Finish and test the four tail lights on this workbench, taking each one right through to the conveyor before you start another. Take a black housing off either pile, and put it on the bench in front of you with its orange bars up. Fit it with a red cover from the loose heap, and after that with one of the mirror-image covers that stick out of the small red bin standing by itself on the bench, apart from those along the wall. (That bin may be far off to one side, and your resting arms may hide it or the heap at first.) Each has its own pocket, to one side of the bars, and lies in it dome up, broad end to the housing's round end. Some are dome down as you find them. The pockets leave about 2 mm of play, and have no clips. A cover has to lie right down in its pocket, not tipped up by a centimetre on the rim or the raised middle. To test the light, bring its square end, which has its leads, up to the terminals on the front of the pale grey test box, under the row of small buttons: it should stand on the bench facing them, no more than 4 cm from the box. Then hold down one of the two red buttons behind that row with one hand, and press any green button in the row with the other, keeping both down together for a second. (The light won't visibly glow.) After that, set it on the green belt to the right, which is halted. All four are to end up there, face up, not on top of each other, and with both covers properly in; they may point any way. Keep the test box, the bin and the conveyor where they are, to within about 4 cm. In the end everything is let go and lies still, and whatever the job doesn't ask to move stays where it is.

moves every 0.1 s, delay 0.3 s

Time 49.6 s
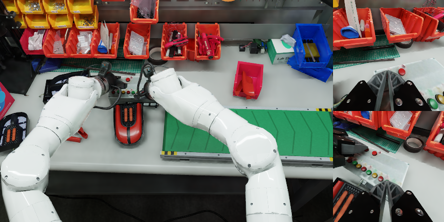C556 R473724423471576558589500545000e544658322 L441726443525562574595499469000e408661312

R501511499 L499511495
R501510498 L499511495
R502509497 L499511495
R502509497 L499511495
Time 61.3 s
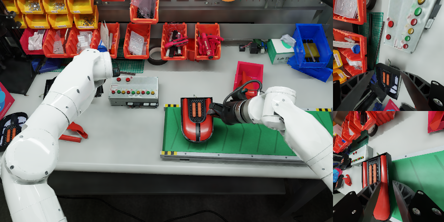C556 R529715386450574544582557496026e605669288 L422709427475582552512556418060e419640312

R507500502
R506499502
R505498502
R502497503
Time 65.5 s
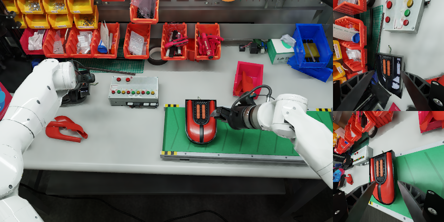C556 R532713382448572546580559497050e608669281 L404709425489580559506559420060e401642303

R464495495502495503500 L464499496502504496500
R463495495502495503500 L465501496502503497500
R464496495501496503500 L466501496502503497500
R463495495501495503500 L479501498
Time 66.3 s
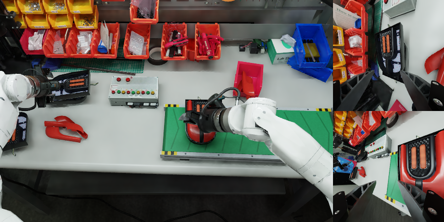C556 R504709377437566542575566509050e603671290 L382709422503577564502564423060e392647296

R463497492501495503500
R464498491502495502500
R464499490503495502500
R465501487503494501500
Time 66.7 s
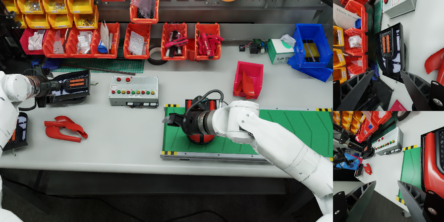C556 R490708375432562539571569514050e599674296 L382710422504577564502564423060e392647296

R466503485503494501500
R466503484503494501500
R467505483503494500500
R467505482504494499500
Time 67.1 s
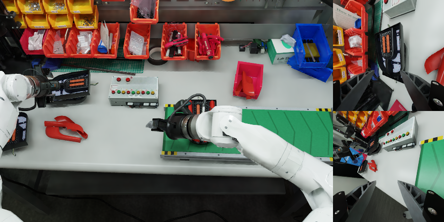C556 R477708371428559537569569522050e594676301 L382709422503577564503564423060e392647296

R468506481504494499500
R469507480506493499500e484512510
R469508480508493498500e484512510
R476507481510492495500
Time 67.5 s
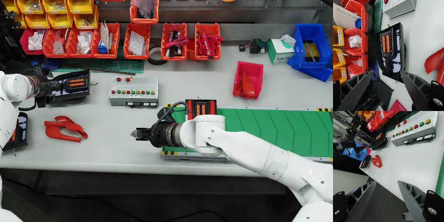C556 R464710364426558535567567531050e588678306 L382709422503577564503564423060e392647296

R484506483513491493500
R499504491516492492500
R508503496516493491500
R519502505516495491500
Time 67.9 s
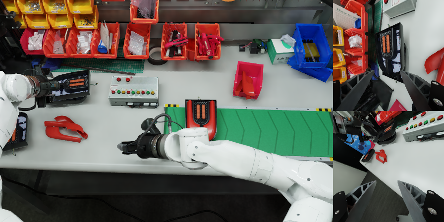C556 R454714357426557535567558546050e583680309 L382709422503577564503564423060e392647296

R525500510516496491500
R530501513515497492500
R530500515514497493500
R520501510507499495500
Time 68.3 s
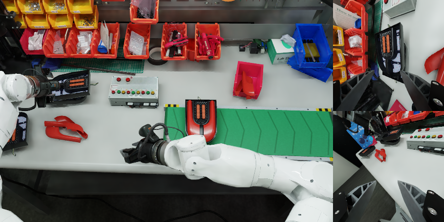C556 R458716357429557542567537564050e585679308 L382709422503577564503564423060e392647296

R517500509506499496500
R518498510508498496500e510501490
R520500511508499496500e511502489
R512500506505500498500
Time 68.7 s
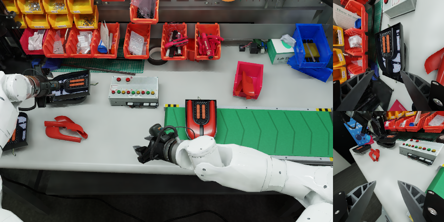C556 R468716362433556548568520571050e591677303 L382709422503577564503564423060e392647296

R510500504504500498500
R509500504504499498500
R509500505503499498500
R508500504503500498500
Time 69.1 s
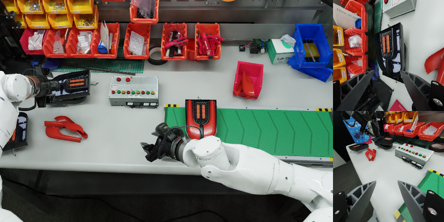C556 R474716366435555553567509573050e595677300 L382709422503577564503564423060e392647296

R508499505504500498500
R507498504503500499500
R507498504503500499500
R506498504
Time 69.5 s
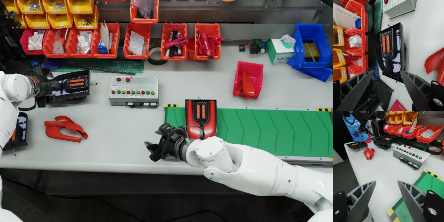C556 R477717367436554554567504575050e596676298 L382709422503577564503564423060e392647296

R503499502
R501498501
R500497501
R500497501
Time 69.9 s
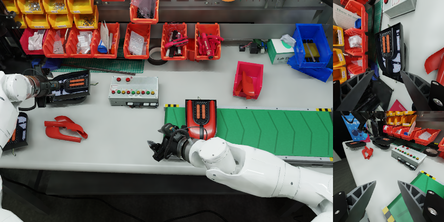C556 R479717368437553556566501575050e597676297 L382709422503577564503564423060e392647296

R500498501
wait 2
L500506505500500500472
L501512509500500500472
L501517511500500501482
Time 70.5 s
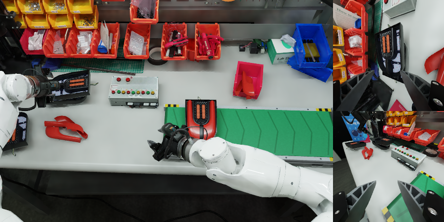C556 R479716369437553556566500575050e598676297 L382709422503577564503564423060e392647296

L500517511
L500516511
L500515510
L499513508
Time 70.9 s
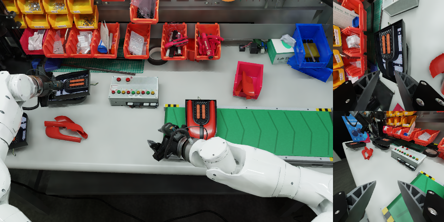C556 R479716369436553556566500575050e598676297 L383713426503577564502564423032e394649300

L499510506
L499508505
L500507505
L500508505
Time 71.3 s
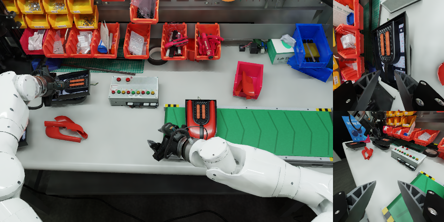C556 R479716369436553556566500575050e598676297 L383718429503577564502564423032e398653304

L500508505
L500507504
L499504502
L499502500
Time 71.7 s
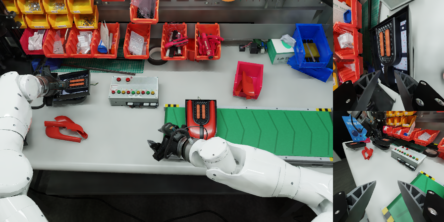C556 R479716369436553556566500575050e598676297 L383721431503577564502564423032e401655307

hold
hold
hold
hold
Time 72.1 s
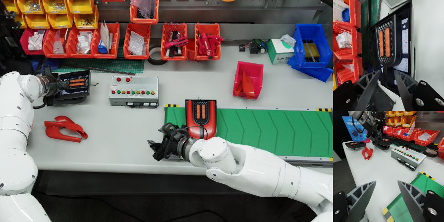C556 R479716369436553556566500575050e598676297 L383722432503577564502564423032e402657308

L500501500500500500469
L500501500500500500469
L500501500500500500476
L500501500500500500477
L500501500500500500477
hold
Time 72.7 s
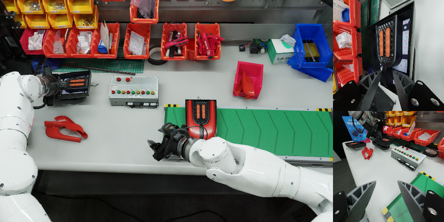C556 R479716369436553556566500575050e598676297 L383722432503577564502564423024e402657308

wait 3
R507496501500497500510 L499492498
R514491501500494500510 L499483497
R526485505501493500506 L499471495
R530482505502491501500 L499462495501500502483
R533481507502491501500 L503463493504503508500
R500500500500500500500 L500500500500500500500
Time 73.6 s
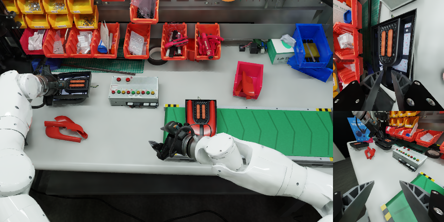C556 R482714368432553551561501579059e600674294 L383719431503577563502563423009e401655307

R500500500500500500500 L500500500500500500500
R495501488499494500500 L493498500501499504500
R508498503 L500489500
L500497500
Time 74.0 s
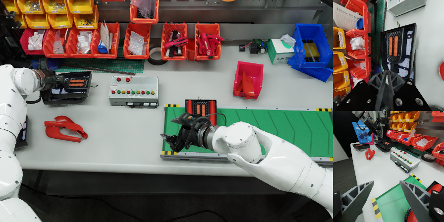C556 R489709369428551547555500583060e604671288 L383711430501576565500565424000e398649303

L498499500
L498498500
L499498500
L499498500
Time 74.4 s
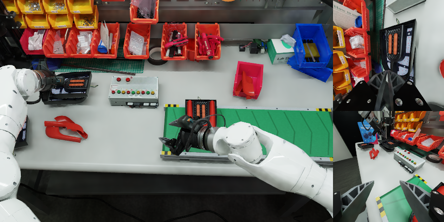C556 R489709368427551545553501585060e605671288 L383710430500576565498565424000e398649303

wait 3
L503504491496502500526
L507508481492503500526
L509508478492504500519
L510508478492504499500
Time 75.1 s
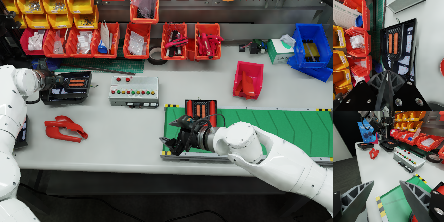C556 R489709368427551545553500585060e605671288 L383710429500576565498565424003e398648302

L509508477491504499500
L510507479492503500500
L507504488496502500500
L503508499
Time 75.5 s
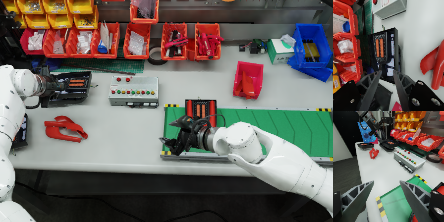C556 R489709368427551545553500585060e605671288 L386714420503583555494555417025e396647301

L500512505
L502513506
L503510506
L503508505
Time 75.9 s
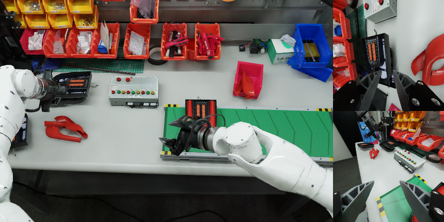C556 R489709368427551545553500585060e605671288 L388716417504586551492551414025e396646300

L502507505
L502507504
L502507505
L503507504
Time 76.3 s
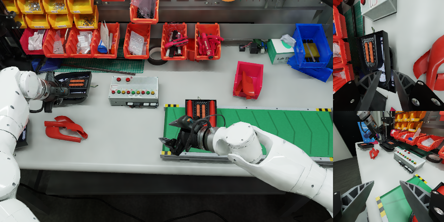C556 R489709368427551545553500585060e605671288 L388720419504586550492550414025e398649303

L503504503
L502501501
L502500501
L502500501
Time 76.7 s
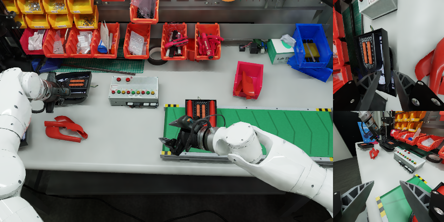C556 R489709368427551545553500585060e605671288 L388723420504586550492550414025e399650304

L502500501
L502500501
L502500501
hold
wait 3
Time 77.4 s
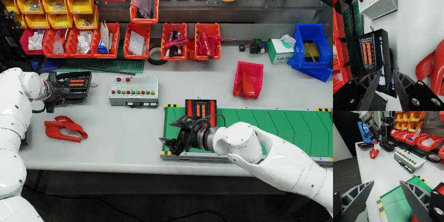C556 R489709368427551545553500585060e605671288 L388723420504586550492551414025e399651305

L500501500500500500475
L500502501500500500475
L500501501500500500487
L500500501500500500494
L500500500500500500495
L500500500500500500495
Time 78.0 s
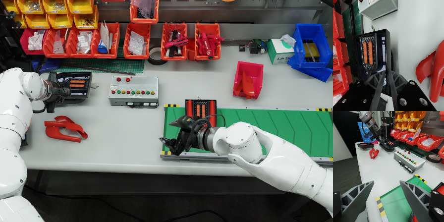C556 R489709368427551545553500585060e605671288 L388723421504586550492551414006e400651305

hold
L501491500
L501483499
L502469500
L503462501502500501495
